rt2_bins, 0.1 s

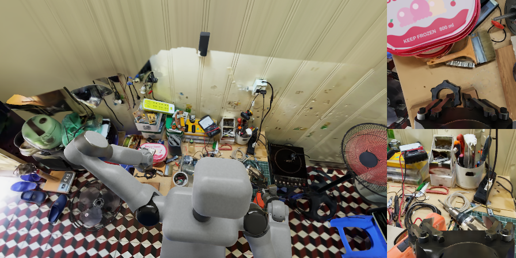R 290 -320 171, 76 23 -60, 27 -96 -3, 88. L 243 316 115, -1 0 -100, -24 -97 0, 14. Camera -97 41 1416, 47 2 -88, 9 -100 2

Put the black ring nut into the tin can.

0 128 128 128 128 128 128 0 128 126 140 128 127 113 255
